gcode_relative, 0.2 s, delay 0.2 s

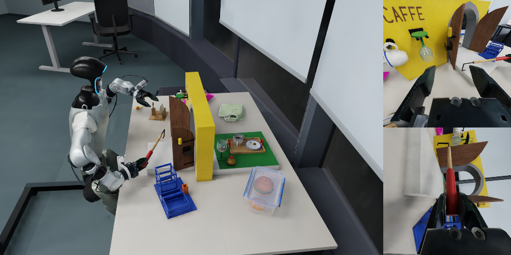R 235 -172 92, 73 69 -2, 11 -8 99, 18. L 264 166 194, 80 -53 -27, -55 -83 0, 64. Camera 367 -1108 909, 6 82 -57, 100 -8 0

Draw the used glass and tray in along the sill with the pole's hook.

T1 G91 G1 X-0.3 Y-0.2 Z7.6 A-5.0 B-5.7 C-2.5 S0.0
T2 G91 G1 X0.0 Y0.0 Z0.0 A0.0 B0.0 C0.0 S66.2
